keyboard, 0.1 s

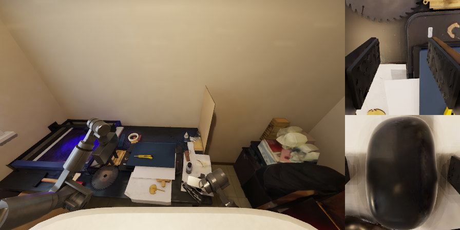R 184 807 343, 13 90 41, 96 -1 -29, 85. L -387 670 429, 1 100 0, 11 0 99, 40. Base. Camera 828, 0 58 81, 100 0 0

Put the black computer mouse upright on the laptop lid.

R> x33 L> x1
